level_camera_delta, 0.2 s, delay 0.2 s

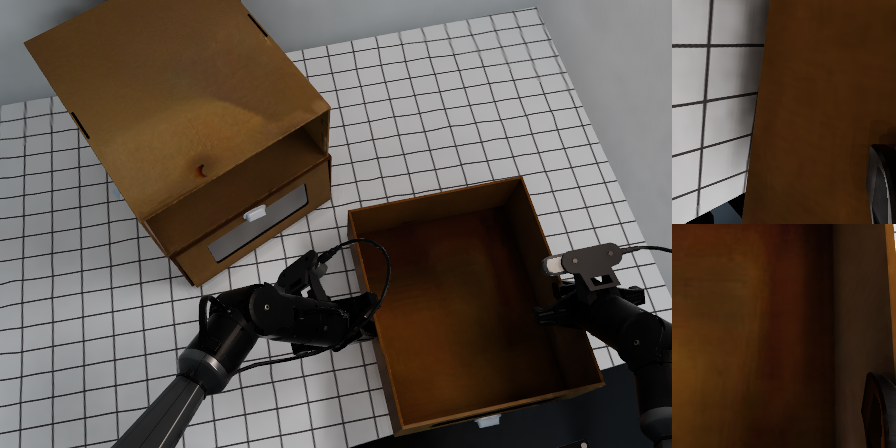R 321 824 239, -11 84 53, 98 -1 21, 4. L 43 830 183, 66 75 7, 70 -65 31, 0. Camera 968, 0 92 38, 100 0 0

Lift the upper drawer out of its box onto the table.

R519532490501507503496 L527529510504507501500
